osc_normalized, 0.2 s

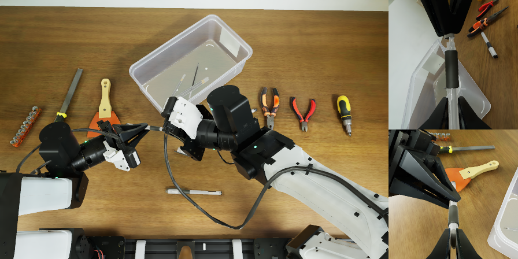R 258 49 171, 27 81 -52, 95 -32 0, 7. L 273 112 134, 52 -84 -15, -62 -25 -74, 9. Camera 39 -1 747, 36 -1 -93, 1 -100 1

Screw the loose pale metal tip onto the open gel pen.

[0.002, 0.002, -0.004, 0.000, 0.000, 0.000, 1.00, 0.000, 0.000, 0.000, 0.000, 0.000, 0.000, 1.00]
